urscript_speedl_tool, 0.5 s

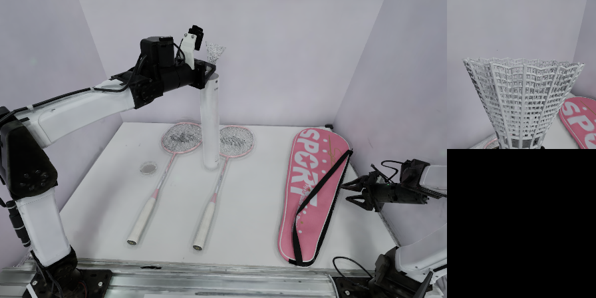R 424 583 448, -55 66 51, -48 -75 45, 45. L -40 238 643, 62 10 78, 78 -1 -62, 22. Camera 658, 1 66 75, 100 -1 0

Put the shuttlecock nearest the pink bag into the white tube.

speedl(in_tool([0.000, 0.000, 0.000, 0.00, 0.00, 0.00]), a=5) # right
rq_move(132) # right
speedl(in_tool([0.001, 0.001, -0.001, -0.01, 0.00, 0.00]), a=5) # left
rq_move(195) # left
